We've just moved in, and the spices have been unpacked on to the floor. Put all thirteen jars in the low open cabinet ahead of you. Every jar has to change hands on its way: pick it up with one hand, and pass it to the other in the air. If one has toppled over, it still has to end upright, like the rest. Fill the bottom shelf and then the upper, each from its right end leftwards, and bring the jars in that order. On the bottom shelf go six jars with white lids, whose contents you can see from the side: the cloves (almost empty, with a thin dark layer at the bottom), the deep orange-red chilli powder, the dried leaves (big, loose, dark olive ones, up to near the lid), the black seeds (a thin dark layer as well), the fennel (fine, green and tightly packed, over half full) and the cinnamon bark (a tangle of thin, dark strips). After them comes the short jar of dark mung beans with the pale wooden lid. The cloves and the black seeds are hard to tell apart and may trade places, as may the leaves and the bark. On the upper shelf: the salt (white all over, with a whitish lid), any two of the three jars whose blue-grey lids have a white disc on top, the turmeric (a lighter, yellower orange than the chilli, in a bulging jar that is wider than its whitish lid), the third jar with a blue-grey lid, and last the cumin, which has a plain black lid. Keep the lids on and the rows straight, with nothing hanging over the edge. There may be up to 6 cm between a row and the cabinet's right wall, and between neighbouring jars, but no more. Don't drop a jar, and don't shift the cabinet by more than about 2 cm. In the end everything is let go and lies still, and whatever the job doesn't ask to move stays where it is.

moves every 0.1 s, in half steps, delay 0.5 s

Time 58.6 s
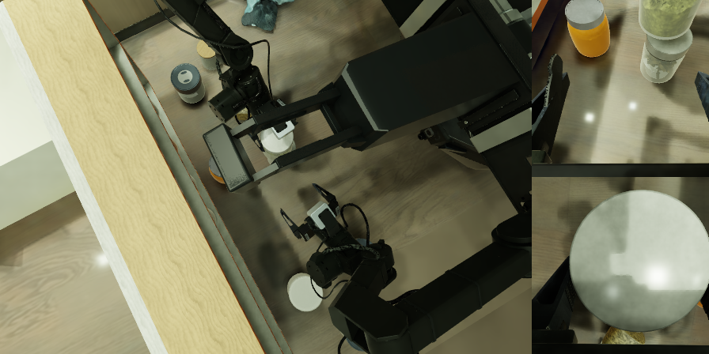C580 R509707303533584457418503442082 L518706274443544569577501563097

R498488486
R496488494
R496488494
R496488494
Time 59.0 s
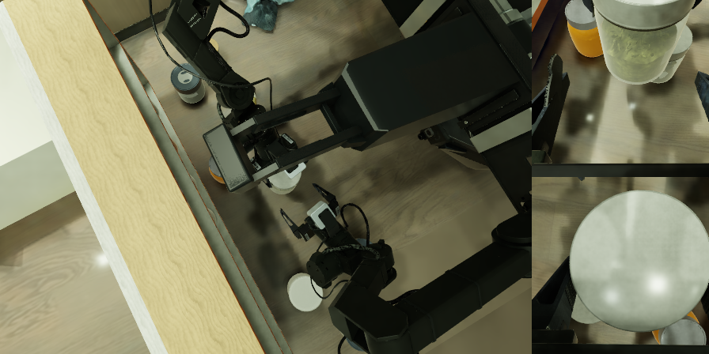C580 R512704286534584458422500438082 L518706274443544569577501563097

R496488494
R496490496
R497494496
hold
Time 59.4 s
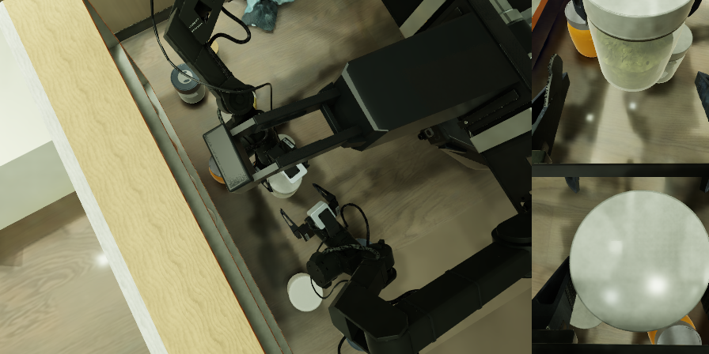C580 R512704285534584458422500438082 L518706274443544569577501563097

hold
hold
hold
L493508510
